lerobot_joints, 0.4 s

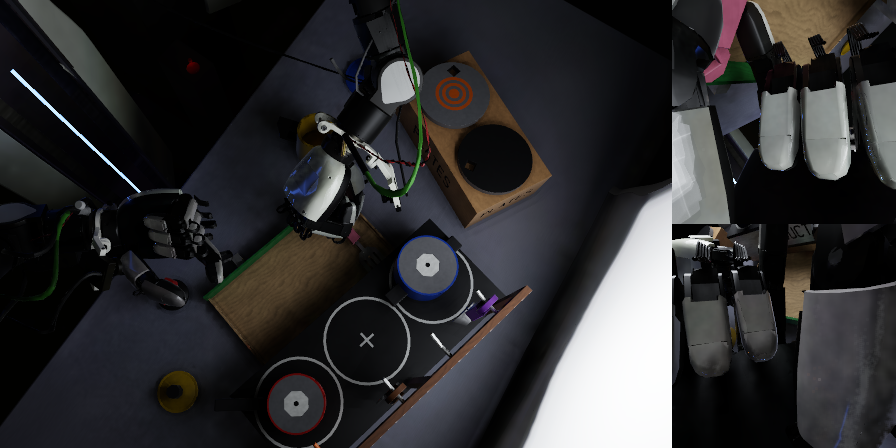R joints -67 -74 31 -156 -68 -59, 337 -82 172, 91 -36 -21, -29 -91 30, 33, tips 45 100 69, 47 42 74, 22 74 7, 36 73 -8, 46 74 -26. L joints 38 -67 80 92 -58 40, 410 118 30, -15 3 -99, -22 -98 1, 14, tips 47 -88 63, 46 -47 67, 24 -71 8, 36 -69 -6, 50 -67 -21. Camera 542 -80 833, -16 23 -96, 82 58 0
{"right_j1.pos": -67.4, "right_j2.pos": -74.3, "right_j3.pos": 31.0, "right_j4.pos": -156.2, "right_j5.pos": -68.5, "right_j6.pos": -58.6, "right_grip.pos": 35, "right_thumb_x.pos": 44.8, "right_thumb_y.pos": 99.6, "right_thumb_z.pos": 68.8, "right_index_x.pos": 47.1, "right_index_y.pos": 42.2, "right_index_z.pos": 74.4, "right_middle_x.pos": 22.2, "right_middle_y.pos": 74.5, "right_middle_z.pos": 7.1, "right_ring_x.pos": 35.8, "right_ring_y.pos": 73.3, "right_ring_z.pos": -8.1, "right_little_x.pos": 45.6, "right_little_y.pos": 73.8, "right_little_z.pos": -25.6, "left_j1.pos": 37.8, "left_j2.pos": -66.7, "left_j3.pos": 79.8, "left_j4.pos": 92.3, "left_j5.pos": -57.8, "left_j6.pos": 39.8, "left_grip.pos": 15, "left_thumb_x.pos": 46.8, "left_thumb_y.pos": -88.3, "left_thumb_z.pos": 63.5, "left_index_x.pos": 46.2, "left_index_y.pos": -47.3, "left_index_z.pos": 66.8, "left_middle_x.pos": 23.8, "left_middle_y.pos": -70.9, "left_middle_z.pos": 7.8, "left_ring_x.pos": 36.4, "left_ring_y.pos": -69.4, "left_ring_z.pos": -6.1, "left_little_x.pos": 49.8, "left_little_y.pos": -66.7, "left_little_z.pos": -20.9}

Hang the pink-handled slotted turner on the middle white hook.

{"right_j1.pos": -67.4, "right_j2.pos": -74.3, "right_j3.pos": 31.0, "right_j4.pos": -156.2, "right_j5.pos": -68.5, "right_j6.pos": -58.6, "right_grip.pos": 31, "right_thumb_x.pos": 44.8, "right_thumb_y.pos": 100.1, "right_thumb_z.pos": 68.9, "right_index_x.pos": 47.1, "right_index_y.pos": 41.7, "right_index_z.pos": 74.5, "right_middle_x.pos": 22.2, "right_middle_y.pos": 74.5, "right_middle_z.pos": 7.1, "right_ring_x.pos": 35.8, "right_ring_y.pos": 73.3, "right_ring_z.pos": -8.1, "right_little_x.pos": 45.6, "right_little_y.pos": 73.8, "right_little_z.pos": -25.6, "left_j1.pos": 28.8, "left_j2.pos": -66.3, "left_j3.pos": 81.7, "left_j4.pos": 102.3, "left_j5.pos": -65.2, "left_j6.pos": 22.1, "left_grip.pos": 0, "left_thumb_x.pos": 46.8, "left_thumb_y.pos": -88.3, "left_thumb_z.pos": 63.5, "left_index_x.pos": 46.2, "left_index_y.pos": -47.2, "left_index_z.pos": 66.8, "left_middle_x.pos": 23.8, "left_middle_y.pos": -70.9, "left_middle_z.pos": 7.8, "left_ring_x.pos": 36.4, "left_ring_y.pos": -69.4, "left_ring_z.pos": -6.1, "left_little_x.pos": 49.8, "left_little_y.pos": -66.7, "left_little_z.pos": -20.9}
